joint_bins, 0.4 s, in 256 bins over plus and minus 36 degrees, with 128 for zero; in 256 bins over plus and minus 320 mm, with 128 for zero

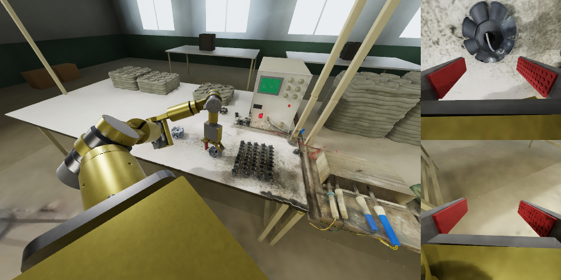R joints -94 98 -92 65 -31 -13 -154, 575 -430 -282, 76 -1 -65, -2 -100 0, 83. L joints -126 -49 126 -108 -56 110 -54, 441 503 42, 0 0 -100, 22 -98 0, 81. Torso joints 278. Base. Head 50 40. Camera 37 45 651, 49 58 -64, 77 -64 1

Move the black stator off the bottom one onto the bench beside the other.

128 128 128 128 128 128 128 255 125 129 127 125 125 131 126 255 128 128 128 128 128 128
